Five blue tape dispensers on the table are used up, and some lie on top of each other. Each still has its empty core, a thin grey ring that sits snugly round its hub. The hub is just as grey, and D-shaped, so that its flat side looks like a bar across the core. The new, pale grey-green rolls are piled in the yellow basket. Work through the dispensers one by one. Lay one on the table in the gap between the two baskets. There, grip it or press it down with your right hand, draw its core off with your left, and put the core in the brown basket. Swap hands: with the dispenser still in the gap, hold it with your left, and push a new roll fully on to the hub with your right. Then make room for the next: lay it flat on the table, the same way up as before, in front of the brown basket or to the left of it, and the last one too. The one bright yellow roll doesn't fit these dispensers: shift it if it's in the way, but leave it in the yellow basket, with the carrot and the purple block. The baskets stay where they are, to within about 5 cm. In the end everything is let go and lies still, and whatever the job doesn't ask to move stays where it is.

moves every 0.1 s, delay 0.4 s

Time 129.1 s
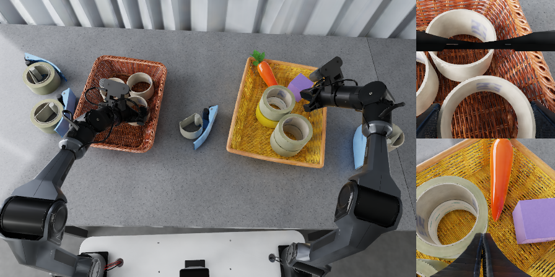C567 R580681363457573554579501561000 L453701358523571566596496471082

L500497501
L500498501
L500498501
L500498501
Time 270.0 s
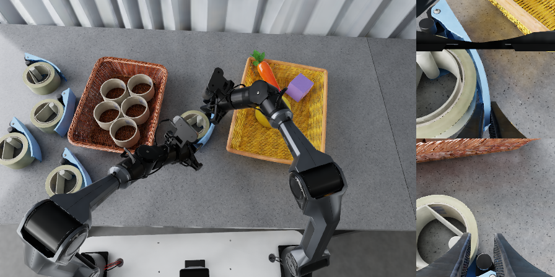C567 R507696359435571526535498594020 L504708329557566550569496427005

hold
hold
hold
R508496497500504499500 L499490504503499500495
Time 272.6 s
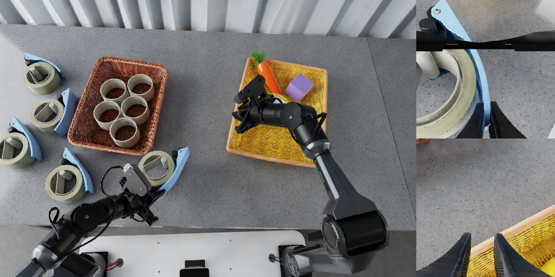C567 R531684347451574546568500573020 L477698289561564546565491425005

R500502501 L476512499496493496496
L486508501497495495496
L496509502497496494496
L502511502496497494496
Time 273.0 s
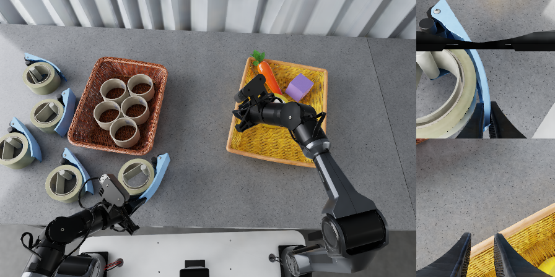C567 R531684349452574547569499572020 L463701284557564550571491430005

L504512502495497493496
L503509504496497493496
L501507504497497496496
L499507504498497498496
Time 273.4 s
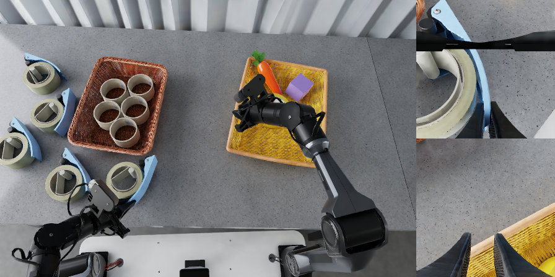C567 R531685349452574547569499572020 L459704283555565553574493433005

L498507503498497499496
L500506503498498498496
L501504504497498496496
L502502505497497495496
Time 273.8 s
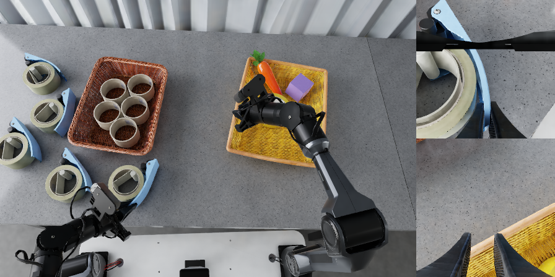C567 R531685349452574547569499572020 L459707282554565553573494432005

L502501505496497495496
L501502503497498497496
L498503501499498500496
L498503501
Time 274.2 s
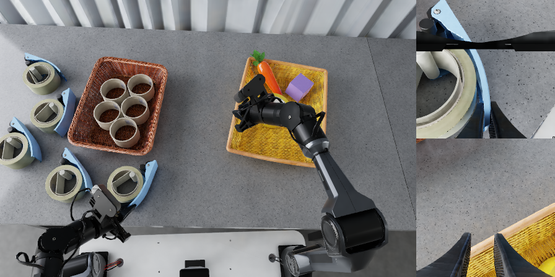C567 R531685349452574547569499572020 L458708282553565554573498431005

L499503501
L501502502497498497496
L501501503497498497496
L501501503497498497496
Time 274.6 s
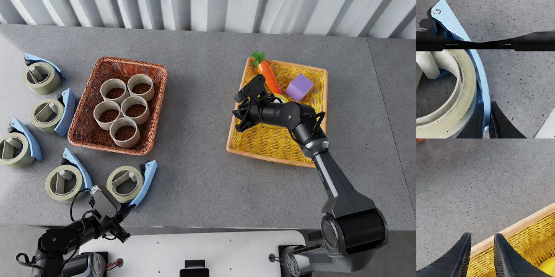C567 R531685349452574547569499572020 L458708281552566555572500431005

L501501503497498497496
L501501502497498497496
L501501502498498498496
hold
hold
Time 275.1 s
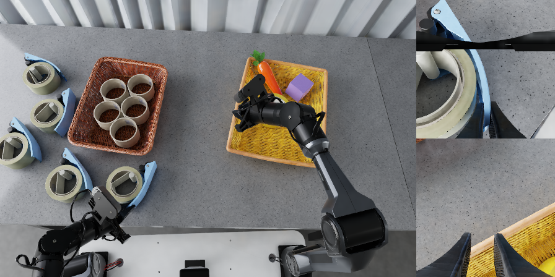C567 R531685349452574547569499572020 L457708281552566555572500431005

hold
hold
hold
L500500499500500500514
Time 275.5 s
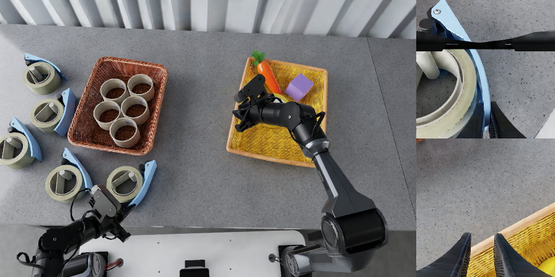C567 R531685349452574547569499572020 L458708282552566554574498432005

L500501499500500500510
L500500499500500500506
hold
hold
hold
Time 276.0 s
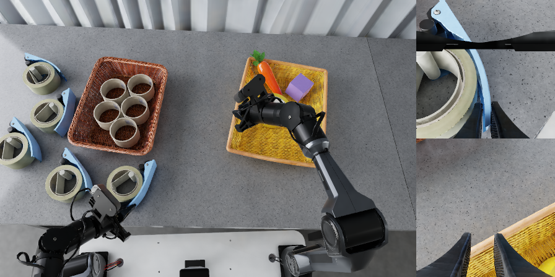C567 R531685349452574547569499572020 L458708282552566555574498433016

L500490498
L501480498
L501469499
L501463499
L501471498
L500481498
